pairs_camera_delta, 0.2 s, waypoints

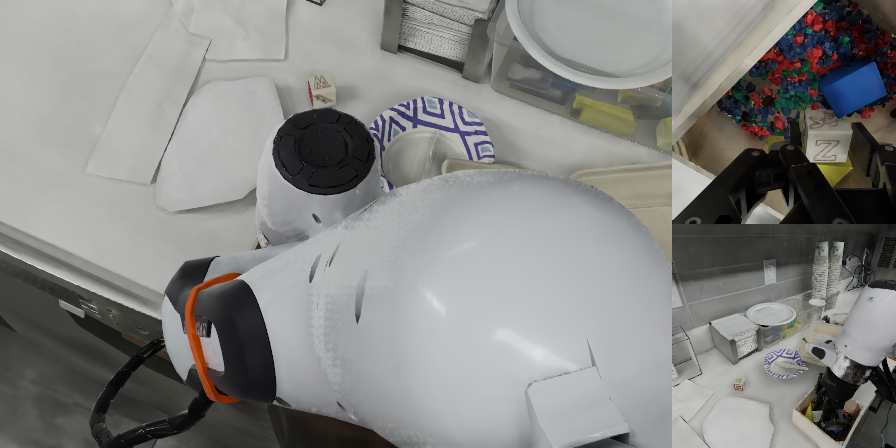R -44 55 848, -10 31 95, -91 35 -21, 42. Camera 799, 0 -48 -88

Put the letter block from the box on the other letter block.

position x=+0 y=+0 z=-3 rotation rx=+0.1 ry=+0.0 rz=-0.2 grip=+1
